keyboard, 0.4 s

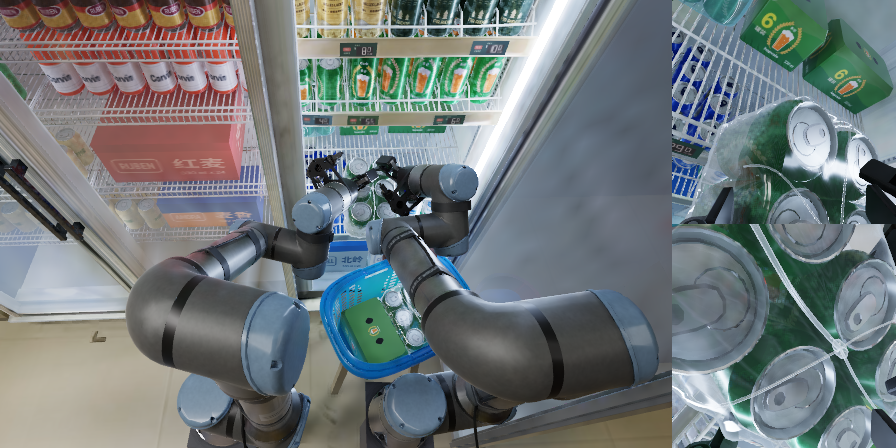R 158 849 691, -35 72 60, -66 -65 39, 88. L 79 839 673, 38 57 73, 77 -63 10, 88. Camera 984, 2 84 54, 100 -2 0

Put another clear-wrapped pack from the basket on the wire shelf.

R> a2 f1 w18 i1 q1 j1 L> a1 f3 w19 i1 q2 j2 x1
